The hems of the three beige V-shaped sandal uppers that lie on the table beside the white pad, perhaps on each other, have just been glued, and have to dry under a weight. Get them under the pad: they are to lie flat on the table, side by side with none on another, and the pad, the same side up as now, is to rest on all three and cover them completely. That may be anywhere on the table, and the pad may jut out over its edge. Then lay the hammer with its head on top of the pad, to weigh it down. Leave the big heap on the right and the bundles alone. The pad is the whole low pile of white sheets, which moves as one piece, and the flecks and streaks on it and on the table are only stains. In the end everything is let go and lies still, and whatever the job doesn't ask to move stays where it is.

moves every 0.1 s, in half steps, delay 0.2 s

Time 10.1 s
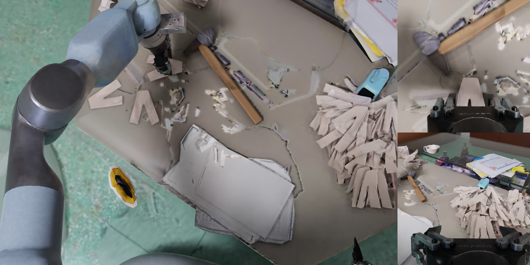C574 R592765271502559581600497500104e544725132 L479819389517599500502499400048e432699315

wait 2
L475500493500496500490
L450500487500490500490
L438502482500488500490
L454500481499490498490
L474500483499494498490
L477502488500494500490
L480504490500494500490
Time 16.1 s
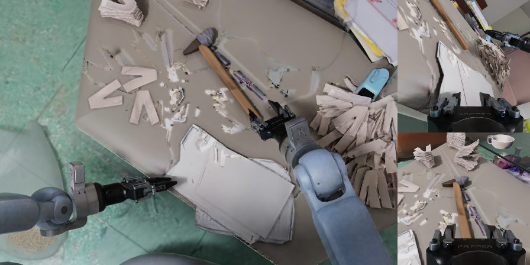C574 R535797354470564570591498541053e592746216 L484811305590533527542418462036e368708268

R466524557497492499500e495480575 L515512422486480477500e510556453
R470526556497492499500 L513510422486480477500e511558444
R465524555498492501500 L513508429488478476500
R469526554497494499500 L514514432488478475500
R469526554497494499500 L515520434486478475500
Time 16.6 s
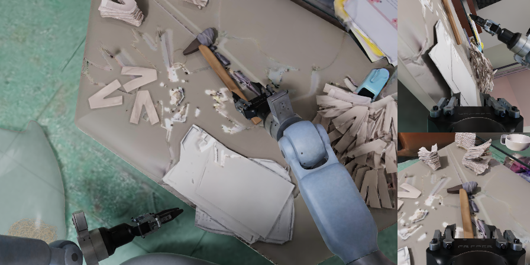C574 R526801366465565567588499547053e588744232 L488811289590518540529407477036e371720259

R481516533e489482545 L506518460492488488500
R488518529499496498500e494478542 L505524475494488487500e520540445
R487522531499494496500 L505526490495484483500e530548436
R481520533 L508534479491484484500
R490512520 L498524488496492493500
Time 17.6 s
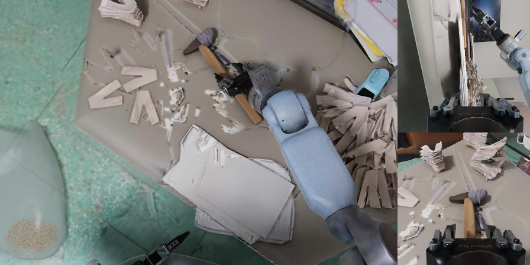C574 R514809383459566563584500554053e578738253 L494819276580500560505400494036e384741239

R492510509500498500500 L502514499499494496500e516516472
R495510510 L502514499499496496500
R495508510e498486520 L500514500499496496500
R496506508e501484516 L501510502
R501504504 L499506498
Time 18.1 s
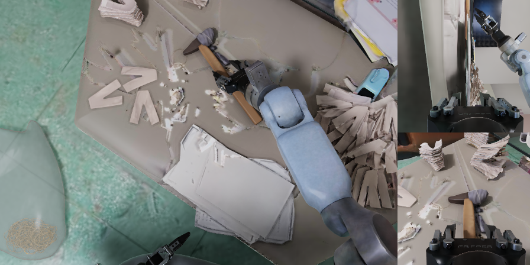C574 R513812386459567563583499555053e576737257 L494823276577498564500400496036e388745234

R503502501
hold
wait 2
R490514514500496500500 L519500515
R481528527 L539500531
R481536531499496498500 L550496545
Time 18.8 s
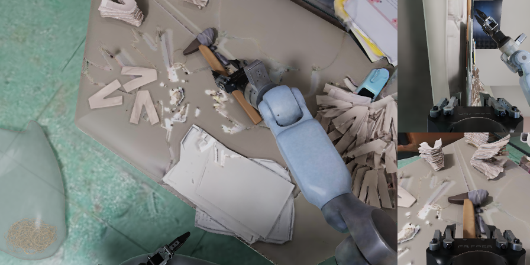C574 R512812387459567562583499556053e575735259 L495824276576498565500400497036e390747233

R488538529 L550494545
R495532525 L541494535
R497526518 L531494526e515510500
R503516510497500499460 L515496514499500498465e506504494
R505508503498500501460 L504498505499498498465
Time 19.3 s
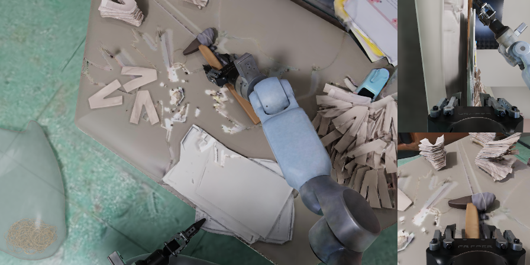C574 R506819393457566561581499558053e564732267 L505824285576498565500400497036e394749237

R507502502500500500460 L499500498500500500476
R502500499500500500477
R501500497500500500480
R501500497500500500480
R500500500500500500480
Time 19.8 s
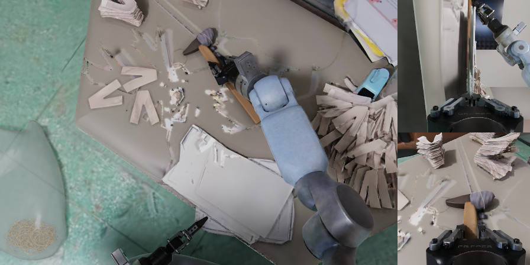C574 R507820394457567561581499558021e561732269 L506824286576498565499400497005e395750236

hold
R500490500 L502492499
R500478500 L502486499
R498454501 L502478499
R495440504 L506472498
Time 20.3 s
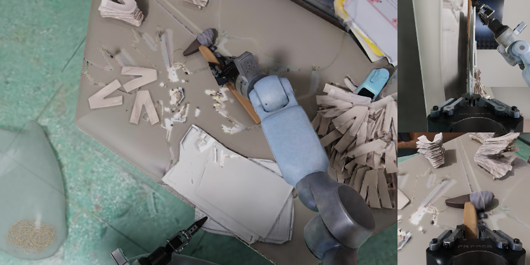C574 R507820394458568560581499558021e562731268 L506824286576498565500400497005e394750236

R489442506e534484500 L508474498
R489450506e527482504 L508478498
R495460504 L506482498
R495464504 L504484499
R496468506 L504486499
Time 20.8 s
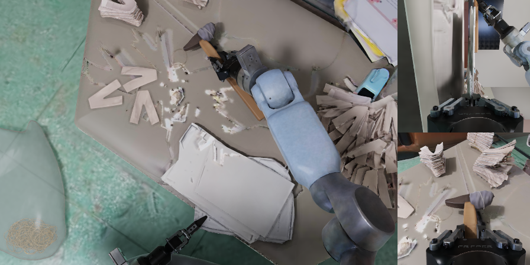C574 R508811393458568560582499558021e569730267 L505821286576498565500400498005e392748236

R496472506 L506488498
R498474507 L506488498
R497476505 L506488498
R498476507 L506488498
R497476505e515482508 L506488498
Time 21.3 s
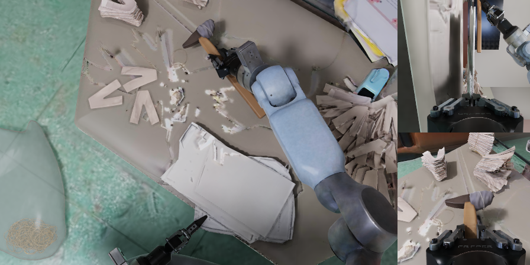C574 R507806393458568560581499558021e572728267 L505819286576498565500400498005e391747237

R497480505e515480508 L506490498
R500484506 L504492499
R497490505 L504492499
R499492503 L504492499
R499492503 L506492498
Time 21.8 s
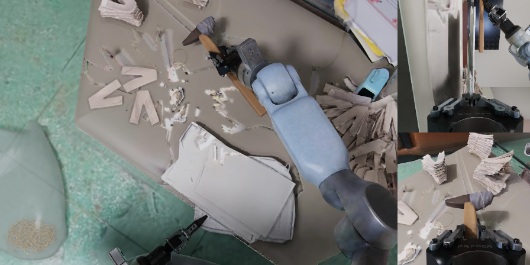C574 R507803394458568560582499558021e574726268 L505818286576498565500400498005e390747237

R497492503 L506492498
R497492503 L504492499
R497492503 L504494499
R497492503 L502496499
R497494503 L502496499
R497494503 L504496499
R499494503 L504496499
R499494503 L502496499
R499494503 L502496499
R499494504 L502496499
R499494504 L502496499
R499496503 L502496499
R499496503 L502496499
R499496503 L502496499
R499496503
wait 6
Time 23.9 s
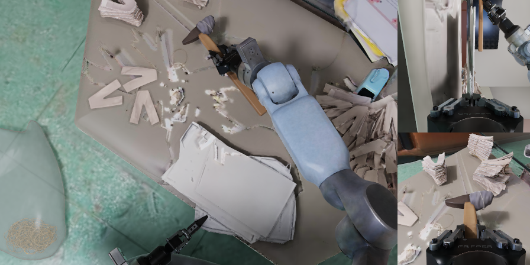C574 R507802394458567561581499558021e574726268 L506817286576498565499400497005e390746237

hold
L479500519
L459500536500498500496
R489502493 L442502554
R479502486 L443500558501496502496
R470504478 L444502556501496502496
R470504478e506498498 L444500554501494502496e482486497
R472504479e506496500 L444500554e484486495
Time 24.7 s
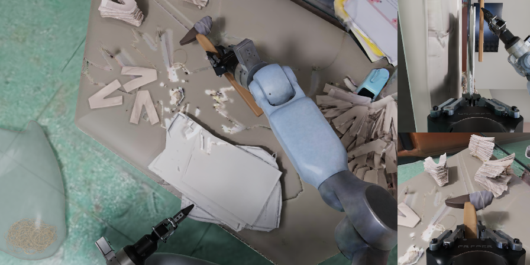C574 R505802393458567561582499558021e574726268 L497817293576498565499400498005e386743239

R475502481 L441504552
R473502481 L441506552501496502496
R472506478 L442502554
R472506478 L442500556503494501496
R470504478 L439502557
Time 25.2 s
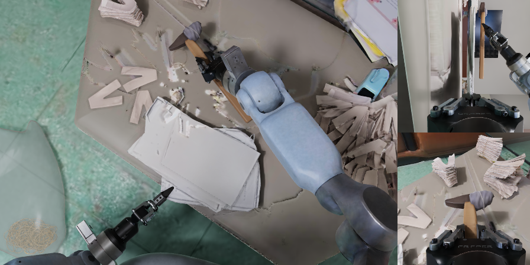C574 R498802389458567561582499558021e575727267 L483817305574498567499400498005e381739240

R468504479e501496504 L441502557
R470504478e502494506 L439500557501496502496e490490501
R472502479 L439500559501494502496e493492498
R473502481 L438502556501494502496
R472506478 L437504554
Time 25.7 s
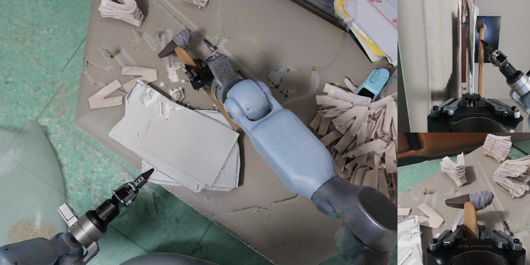C574 R491803384458567561582499558021e574728267 L470817317572497569499400498005e379736243

R467506477 L437500558501494502496
R467504477e497496505 L437498560501492502496
R470504478e500492506 L439498557503494501496
R471502480 L439498557
R471502480 L435498561501494502496e503502503
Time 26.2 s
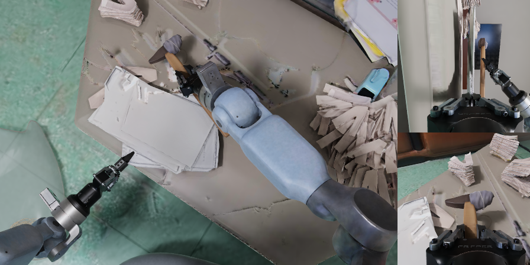C574 R485803380458567561582500557021e573729266 L458818327570498571499400498005e378735244

R467504477 L435498559501494502496e503502501
R469506476 L434500557501494502496
R470506478e496494508 L436502556501494502496
R469506476e497492509 L437496560503494501496
R470502478 L435496561503494501496
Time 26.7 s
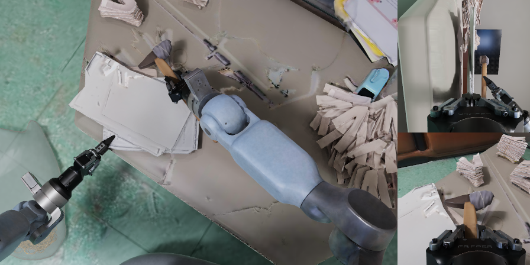C574 R478803376458567561582499557021e572729266 L444818339569499572499400499005e379735247

R471500480 L435496559503494501496
R470504478 L443506552501494502496
R469506476 L453514542501494502496e532524515
R469506476e492496507 L471518526e532526509
R469506476e492494509 L478516517
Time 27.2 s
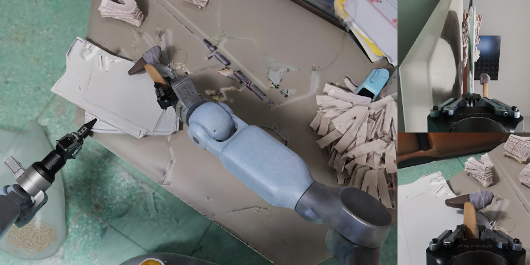C574 R471803372458567561582499558021e570729267 L432819350568499574500400498005e382737252

R472504479 L485510513
R471502480 L487508513
R470504478 L488502510501498502514
R469506476 L490500507501498502512
R471510476 L489500506501498502509
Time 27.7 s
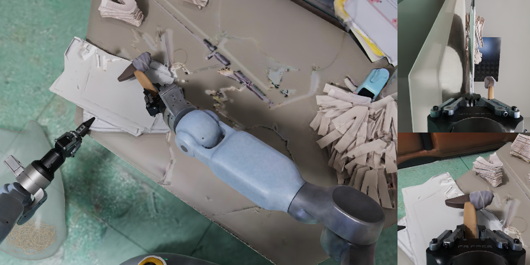C574 R465804368458567561582499558021e567730268 L431822352567498574499400498006e388742253

R472514478e487498506 L489504504
R474524479e483498507 L489506504
R481528485 L490506503
R491528490 L490506503
R496528493 L492506502
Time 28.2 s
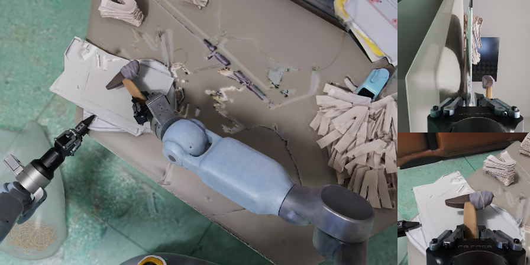C574 R457806363457567561581500558021e564730269 L430821353567497574499400497016e388742253

R499524496 L492506502
R501524496 L492506502
R501520496 L492504502
R499518496 L492504502
R498518494 L494504502
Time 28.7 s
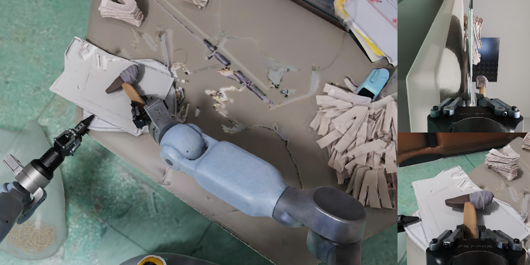C574 R457811363457567561582499558021e561732268 L430821353567497575499400497016e388742254

R498518494 L494506502
R501516496 L492506502
R499510496 L492506502
R501508496 L494504502
R499506496 L494504502
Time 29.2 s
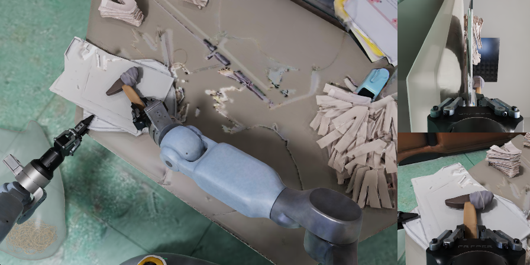C574 R456814362457567561582499558021e560733268 L430822353567497575499400497016e388742254

R499504496 L494504502
R499504496 L494504502
R499504496 L494504502
R499504496 L494504502
R499504496 L496504501
R499502496 L496502501
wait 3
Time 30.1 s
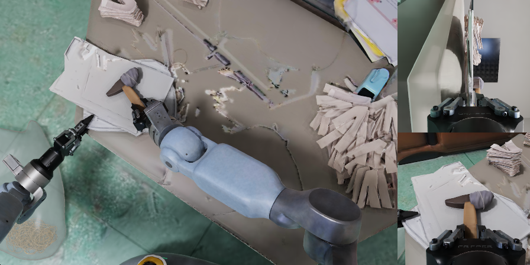C574 R456815362458567561582499558021e560733268 L430822353566498575500400497016e388742254

hold
R500504500500500500526 L487502494
R500506500500500500526 L477500486
R502506499500500500522 L461502477
R506508498499500498507 L452504469
R506508498 L447506466
R506508498 L445504465
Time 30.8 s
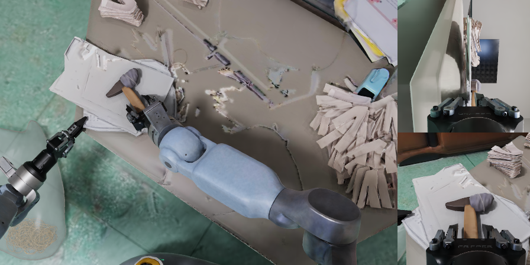C574 R455815362457566561581499558045e560733268 L424821351566497575499400497016e387741253

R513484487 L445496472
R520462479 L445490478
R519426475 L436466491
R513406475 L430450497
R510392474 L424436505e452456482
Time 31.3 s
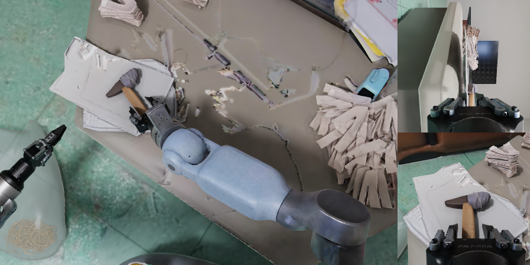C574 R459810359458567561582498558045e564732267 L410819345566498575500400497016e384739251

R510390474 L428436506e458460482
R505430484 L455460504
R498472494 L485486500
R501504497 L507502496
R504506499 L505502496
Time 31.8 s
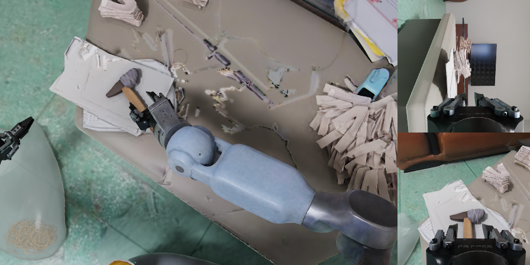C574 R461789355457566561581498558045e574728267 L394807347566498575501400497016e375731249

R504506499 L503500497
R504506499 L503500497
R504506499 L503502497
R504506499
R504504499
R502502499
R502502499
hold
